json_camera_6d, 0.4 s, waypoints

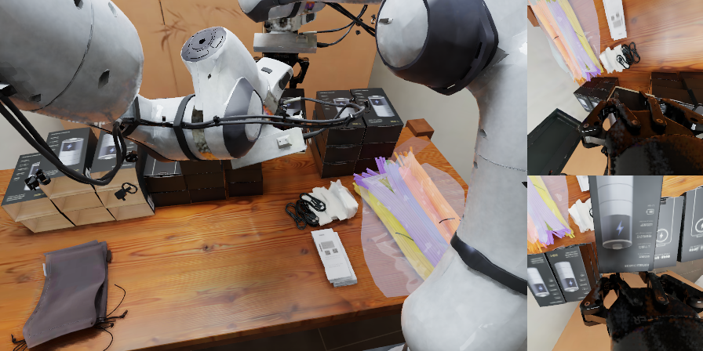R 42 -217 887, 0 74 67, -100 -3 3, 49. L 50 -68 748, 38 32 87, -92 26 31, 51. Camera 720, 0 -71 -70
{"right": {"position": [0.042, -0.217, 0.887], "rotation": [-0.041, 0.667, -0.744, -0.999, -0.029, 0.029], "gripper": 0.049}, "left": {"position": [0.050, -0.068, 0.748], "rotation": [0.123, 0.911, -0.393, -0.917, 0.255, 0.306], "gripper": 0.051}}

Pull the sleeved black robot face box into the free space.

{"right": {"position": [0.030, -0.172, 0.851], "rotation": [-0.188, 0.637, -0.748, -0.982, -0.134, 0.133], "gripper": 0.050}, "left": {"position": [0.007, -0.039, 0.718], "rotation": [-0.003, 0.924, -0.383, -0.901, 0.163, 0.402], "gripper": 0.050}}
